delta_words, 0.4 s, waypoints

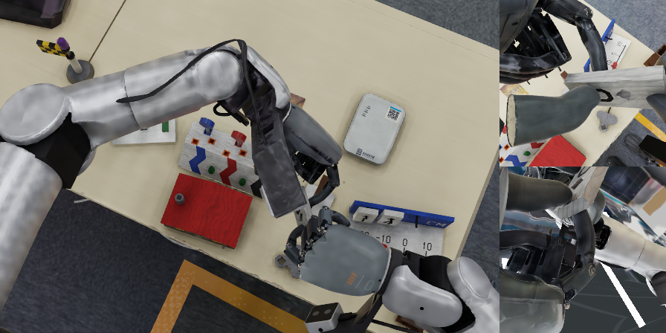R 76 878 170, -14 52 84, -99 -8 -12, 3, tips -22 156 33, -9 159 82, -19 121 31, -40 123 35, -59 115 34. L 73 893 209, -19 72 -67, -97 -26 0, 14, tips 45 -121 82, 40 -144 117, 16 -111 61, -1 -116 67, -23 -112 66. Camera 1228, 0 96 28, 100 0 0

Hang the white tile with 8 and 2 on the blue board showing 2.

R right 0 close 3t499500500i500501500r500500500 L right 6 up 29 away 25 open 10t500500501i500498501
